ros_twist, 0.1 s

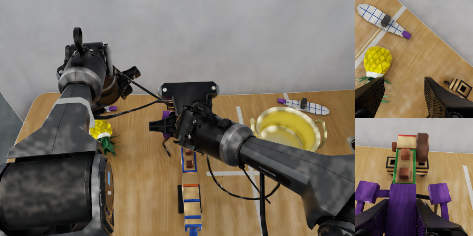R 335 22 135, 64 3 -76, 5 -100 0, 31. L 377 201 161, 41 5 -91, 59 -78 22, 49. Camera -51 43 661, 60 0 -80, 0 -100 0

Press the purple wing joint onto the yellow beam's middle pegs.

right_twist: {linear: {x: 0.001, y: -0.003, z: 0.000}, angular: {x: 0.00, y: 0.00, z: 0.00}}
right_gripper: {position: 0.018}
left_twist: {linear: {x: 0.000, y: 0.000, z: 0.000}, angular: {x: 0.00, y: 0.00, z: 0.00}}
left_gripper: {position: 0.050}
